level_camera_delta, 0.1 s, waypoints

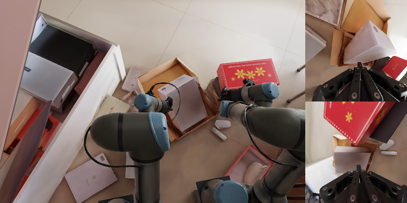R 364 1251 493, -46 86 21, 58 48 -66, 0. L 99 1312 458, 47 86 20, 50 -45 74, 0. Camera 1579, 0 93 36, 100 0 0

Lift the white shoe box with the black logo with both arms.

R410540460500505500499 L420530470493495501500
